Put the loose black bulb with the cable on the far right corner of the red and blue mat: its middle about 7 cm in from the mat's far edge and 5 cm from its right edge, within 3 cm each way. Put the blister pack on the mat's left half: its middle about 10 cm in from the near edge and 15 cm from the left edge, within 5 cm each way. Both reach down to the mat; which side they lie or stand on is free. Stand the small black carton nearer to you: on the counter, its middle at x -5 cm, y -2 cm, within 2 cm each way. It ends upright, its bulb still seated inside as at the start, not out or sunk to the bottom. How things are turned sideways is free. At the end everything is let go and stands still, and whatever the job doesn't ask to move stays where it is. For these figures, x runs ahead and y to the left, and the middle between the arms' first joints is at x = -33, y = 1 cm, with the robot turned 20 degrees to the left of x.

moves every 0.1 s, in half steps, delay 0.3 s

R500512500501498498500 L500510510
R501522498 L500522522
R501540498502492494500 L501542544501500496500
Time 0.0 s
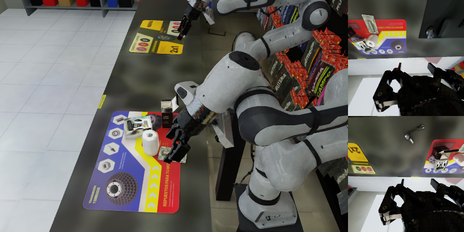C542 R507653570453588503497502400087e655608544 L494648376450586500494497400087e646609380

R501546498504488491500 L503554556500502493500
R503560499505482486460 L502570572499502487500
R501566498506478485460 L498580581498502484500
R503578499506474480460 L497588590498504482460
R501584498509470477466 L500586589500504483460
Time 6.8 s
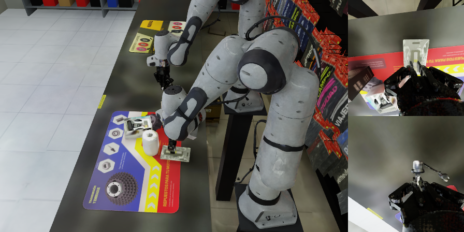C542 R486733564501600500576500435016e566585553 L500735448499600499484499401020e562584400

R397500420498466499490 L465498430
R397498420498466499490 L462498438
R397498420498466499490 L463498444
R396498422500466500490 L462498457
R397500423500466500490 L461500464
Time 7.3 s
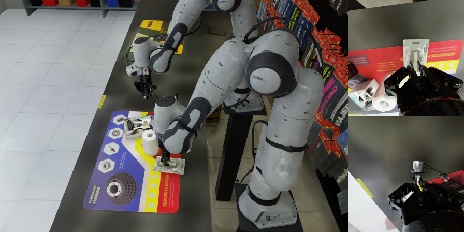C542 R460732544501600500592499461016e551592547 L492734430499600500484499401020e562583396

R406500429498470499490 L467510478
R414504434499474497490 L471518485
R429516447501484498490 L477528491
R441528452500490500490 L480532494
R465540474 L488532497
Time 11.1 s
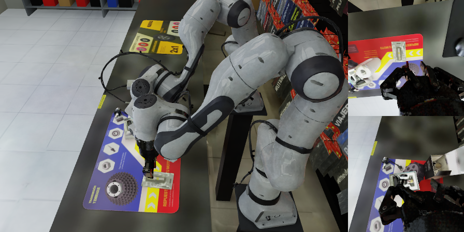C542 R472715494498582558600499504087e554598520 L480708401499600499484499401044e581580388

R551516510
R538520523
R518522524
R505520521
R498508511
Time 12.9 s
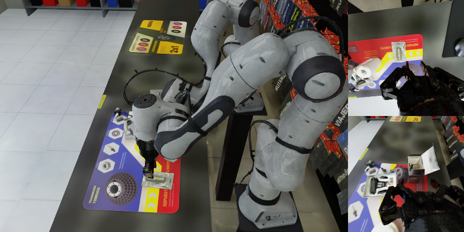C542 R494721497498571571600499504087e559597516 L480708401500600500484499401044e581580388

R498524521
R500516514
R498506506499498502460
R498504503499498502460
R499502502500500500460
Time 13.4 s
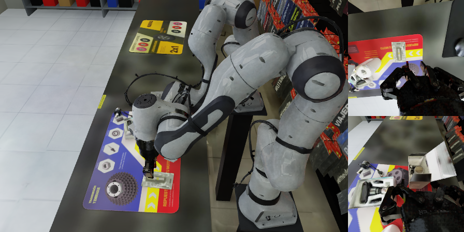C542 R493729505497570571600499505087e557597517 L480708401500600500484499401044e581580388

R499502502500500500460
R499502502500500500460
R499502502500500500460
R499502502500500500460
R499504502500500500460
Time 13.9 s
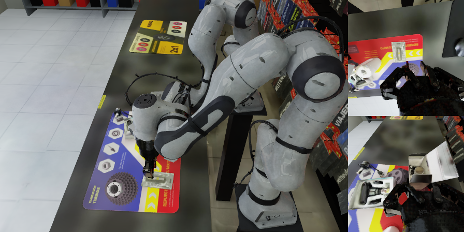C542 R493729506496570571600499506057e557597517 L480708401500600500484499401044e581580388

R503494502
R507484500
R512474501
R513466499
R510478500
R504492501
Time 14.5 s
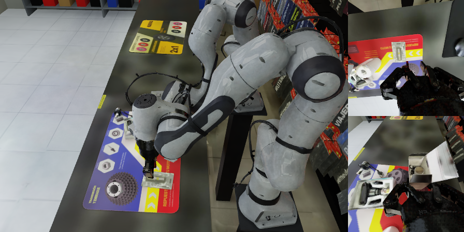C542 R493728506496570571600500506057e558597517 L480708401500600500484499401044e581580388

R503500499
hold
hold
hold
hold
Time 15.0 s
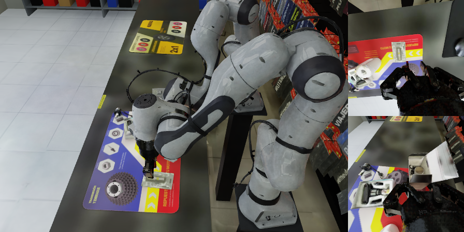C542 R495725506496570571600500506057e560595519 L480708401500600500484499401044e581580388

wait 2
R516498498
R532498495
R561498488
R578498485
R591498484
R593498484497500501490
R583502484
R574506487
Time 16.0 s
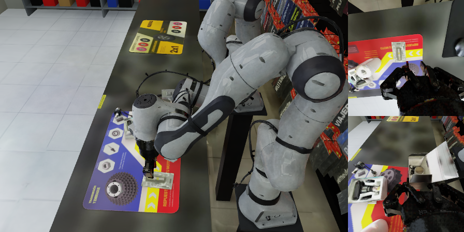C542 R508725503496570571600499506057e565592520 L480708401500600500484499401044e581580388

R554518491
R541526494
R518526495
R504526498
R498514499
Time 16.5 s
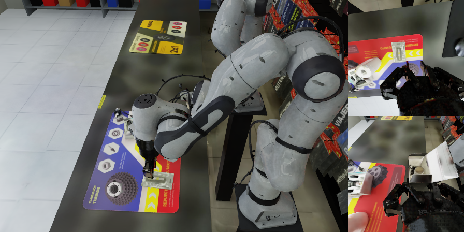C542 R527726499496571571600499506057e571589521 L480708401500600500484499401044e581580388

R497506501
hold
hold
R497500501500500500530
R498500499500500500530
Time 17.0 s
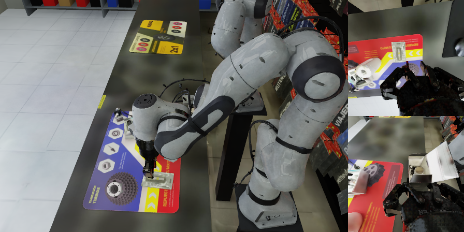C542 R529730499497571571600499506057e570591519 L480708401500600500484499401044e581580388

R498498499500500500530
R501498498500500500524
R502486487500500500515
R502474475500500500506
R505452453
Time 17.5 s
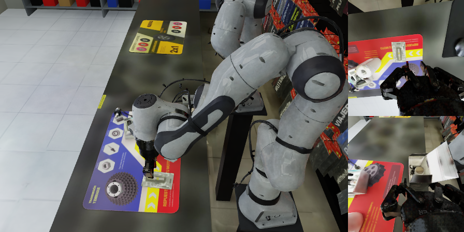C542 R528730499496571571600499506077e570590519 L480708401500600500484499401044e581580388

R508440442
R507438440
R506446448
R505464465
R504474473
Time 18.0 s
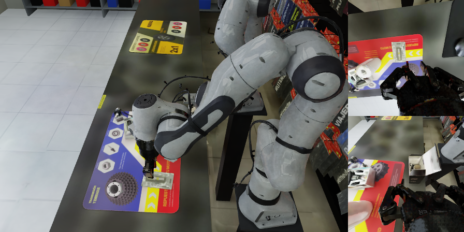C542 R529720489496571570600500506087e572590519 L480708401500600500484499401044e581580388

R503490488
R503498495
R503504499
hold
hold
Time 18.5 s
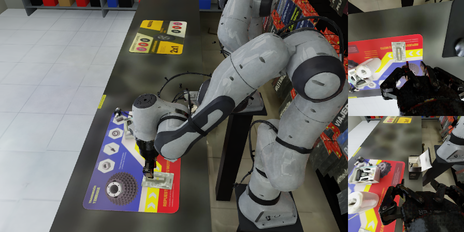C542 R529712481496571570600500506087e573590519 L480708401500600500484499401044e581580388

hold
hold
hold
hold
hold
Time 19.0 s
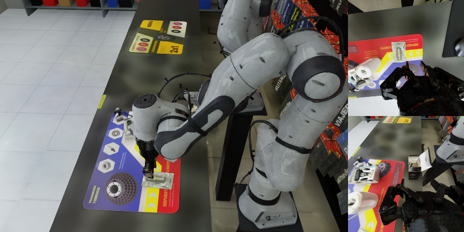C542 R529712481496571571600499506087e573590518 L480708401500600500484499401044e581580388

hold
hold
hold
hold
hold
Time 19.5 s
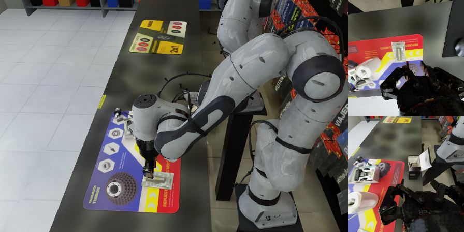C542 R529712481496571571600499506087e573590518 L480708401500600500484499401044e581580388

hold
hold
hold
hold
hold
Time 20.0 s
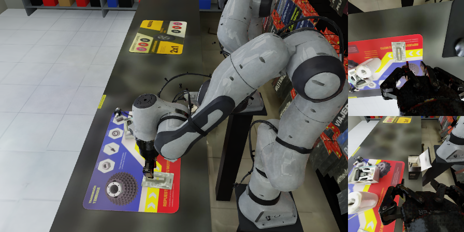C542 R529712481496571571600499506087e573590518 L480708401500600500484499401044e581580388

done
